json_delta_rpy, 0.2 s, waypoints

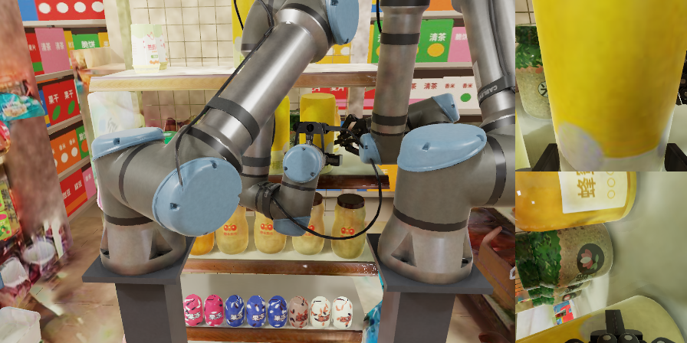R 472 -149 68, 39 82 -42, -31 -31 -90, 0. L 420 -93 44, 95 -18 -26, -19 -98 0, 87. Camera -574 -11 380, 93 8 -36, 7 -100 -2

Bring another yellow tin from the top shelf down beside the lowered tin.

{"right": {"position": {"x": -0.8, "y": 1.9, "z": -1.0}, "rotation": {"roll": 0.2, "pitch": 0.2, "yaw": 0.3}, "grip": 0.00}, "left": {"position": {"x": 0.3, "y": 0.3, "z": -0.2}, "rotation": {"roll": -0.1, "pitch": -0.1, "yaw": 0.0}, "grip": 0.54}}
